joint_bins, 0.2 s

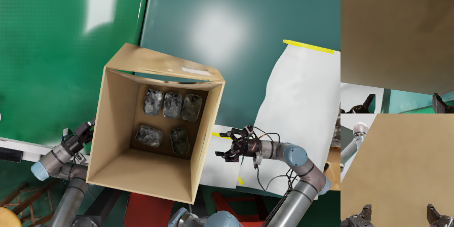R joints 44 -63 87 -19 -39 -27, 505 -340 303, 12 99 4, 90 -13 41, 88. L joints 77 -71 124 -213 -125 -93, 592 153 273, 63 -72 -28, -38 3 -92, 87. Camera 689 -168 1508, -5 2 -100, 0 -100 -2

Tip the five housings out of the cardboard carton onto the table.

129 133 129 135 132 129 255 128 137 121 122 121 127 255
